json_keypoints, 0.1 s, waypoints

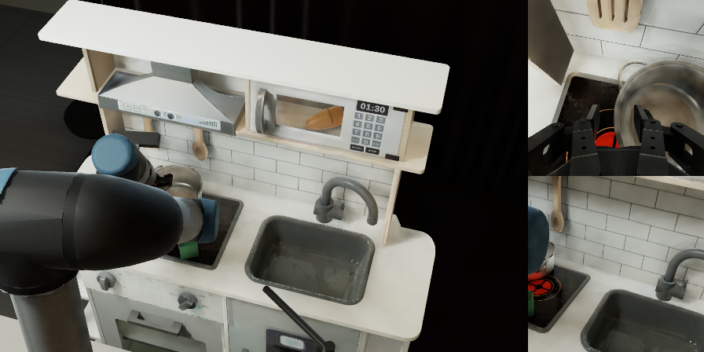R 487 248 46, 53 12 -84, 22 -98 0, 36. Camera -445 -300 1140, 67 21 -71, 30 -95 0
{"arm": {"points": [423.4, 233.9, 146.4, 481.1, 275.6, 45.8, 493.2, 221.0, 45.7]}}

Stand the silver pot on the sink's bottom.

{"arm": {"points": [423.9, 232.9, 146.0, 486.1, 256.6, 45.6, 490.2, 237.0, 45.6]}}
